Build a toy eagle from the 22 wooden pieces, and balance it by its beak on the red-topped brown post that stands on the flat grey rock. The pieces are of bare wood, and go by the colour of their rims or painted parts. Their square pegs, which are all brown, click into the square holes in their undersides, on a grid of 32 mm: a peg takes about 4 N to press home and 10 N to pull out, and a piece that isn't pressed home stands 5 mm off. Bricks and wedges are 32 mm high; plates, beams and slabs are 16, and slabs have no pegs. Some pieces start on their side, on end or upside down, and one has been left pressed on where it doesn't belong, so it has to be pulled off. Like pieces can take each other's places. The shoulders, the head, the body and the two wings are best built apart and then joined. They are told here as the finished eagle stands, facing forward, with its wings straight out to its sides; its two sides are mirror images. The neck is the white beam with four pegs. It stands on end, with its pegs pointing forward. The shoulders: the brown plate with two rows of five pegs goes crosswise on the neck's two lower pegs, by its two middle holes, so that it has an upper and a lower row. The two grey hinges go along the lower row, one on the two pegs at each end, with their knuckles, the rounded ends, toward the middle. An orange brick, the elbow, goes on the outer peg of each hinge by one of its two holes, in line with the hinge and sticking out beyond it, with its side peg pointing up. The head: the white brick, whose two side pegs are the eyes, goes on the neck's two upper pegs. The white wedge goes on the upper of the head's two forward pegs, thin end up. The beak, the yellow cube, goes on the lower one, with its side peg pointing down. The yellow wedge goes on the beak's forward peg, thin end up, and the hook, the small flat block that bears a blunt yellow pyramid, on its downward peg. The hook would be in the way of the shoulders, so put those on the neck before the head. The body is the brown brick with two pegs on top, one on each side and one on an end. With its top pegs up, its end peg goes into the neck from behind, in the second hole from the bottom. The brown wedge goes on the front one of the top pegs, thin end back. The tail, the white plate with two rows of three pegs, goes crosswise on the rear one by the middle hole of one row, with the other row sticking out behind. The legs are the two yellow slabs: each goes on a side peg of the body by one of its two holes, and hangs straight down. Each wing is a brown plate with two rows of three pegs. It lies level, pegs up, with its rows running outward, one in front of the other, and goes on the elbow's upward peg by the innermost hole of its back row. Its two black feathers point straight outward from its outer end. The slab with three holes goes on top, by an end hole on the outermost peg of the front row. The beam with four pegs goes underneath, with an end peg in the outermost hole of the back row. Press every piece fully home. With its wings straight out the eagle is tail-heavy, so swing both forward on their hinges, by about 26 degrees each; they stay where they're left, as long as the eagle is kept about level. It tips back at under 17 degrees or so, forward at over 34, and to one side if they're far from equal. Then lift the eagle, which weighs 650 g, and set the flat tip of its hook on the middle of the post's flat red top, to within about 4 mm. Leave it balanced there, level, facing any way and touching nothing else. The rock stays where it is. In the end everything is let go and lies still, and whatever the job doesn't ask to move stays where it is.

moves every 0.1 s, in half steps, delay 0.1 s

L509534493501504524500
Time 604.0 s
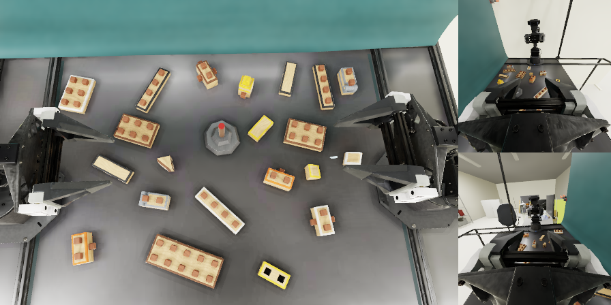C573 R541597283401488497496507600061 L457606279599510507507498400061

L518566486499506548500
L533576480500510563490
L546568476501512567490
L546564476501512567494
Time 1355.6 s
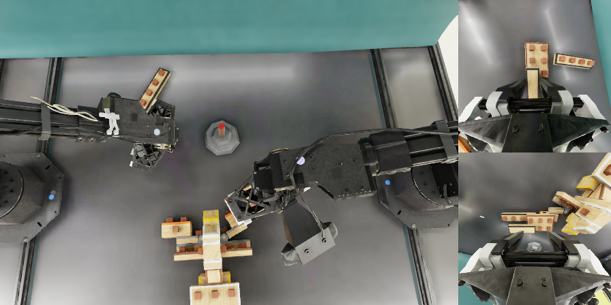C573 R519647272502600499414501450060 L453669311462588528529483594031

L502498500489500492490
L502496502485500490490
L498496502483498490490
L500494502484498488490
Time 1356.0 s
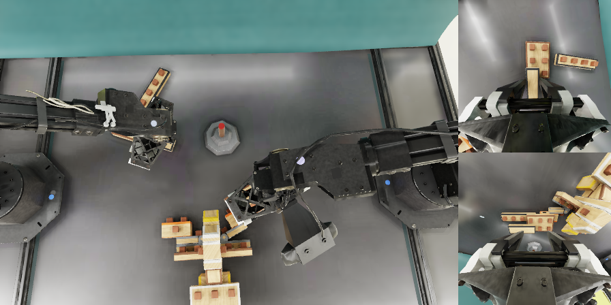C573 R519647272502600499414501450060 L453669311465591521528489595031

L502494502484498488490
L500494502485500490490
L500494500485500490490
L502494500489500490490
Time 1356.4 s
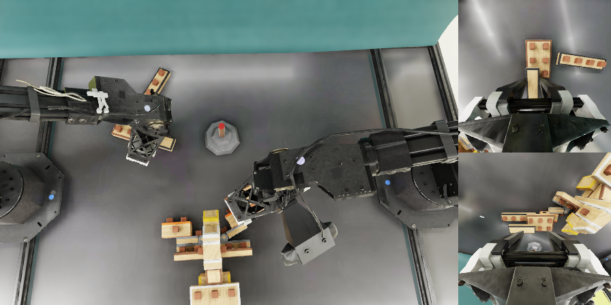C573 R519647272502600499414501450060 L453669311469594512527496596031

L501494496491500493490
L505492495495502495490
L505492493
L505492495
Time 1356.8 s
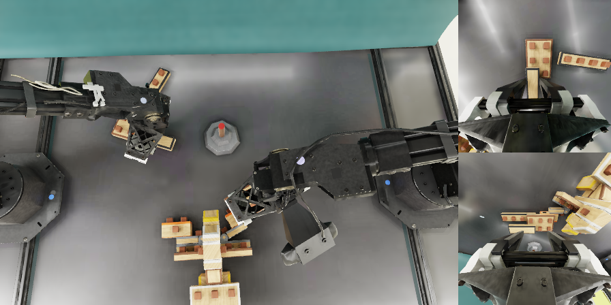C573 R519647272502600499414501450060 L453669311471595508527500596031

L505492495
L507492495
L507492495
L500500500500500500490
L500500500
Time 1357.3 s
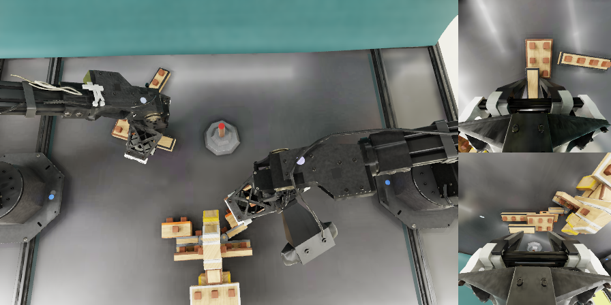C573 R519647272502600499414501450060 L453669311472596508527500596031

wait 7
L500504498
L502504500
L500510498
L498512498
L497516495498500502490
L495516495
L495514495502500502490
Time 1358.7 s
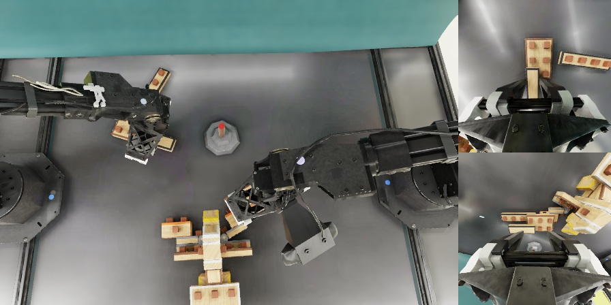C573 R519647272502600499414501450060 L453670311472596508527500596031

L495510495506500503490
L494512497503500506490
L495514495497500510490
L493514495489500507490
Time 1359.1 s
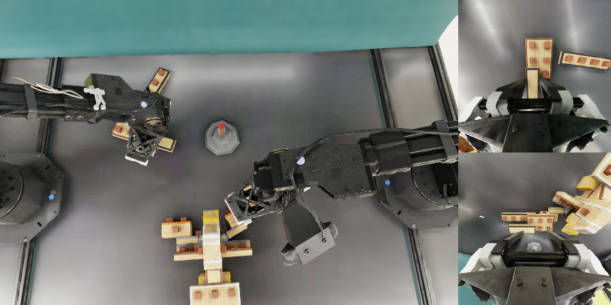C573 R519647272502600499414501450060 L453670310472595510527498596031

L492514497485500504490
L492516497490498497490
L491516493497496494490
L500500500500500500490
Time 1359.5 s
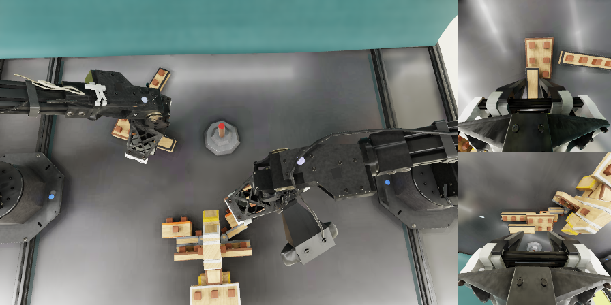C573 R519647272502600499414501450060 L453670311473596507528501596031

L500500500500500500490
L498504498
L498504498
hold
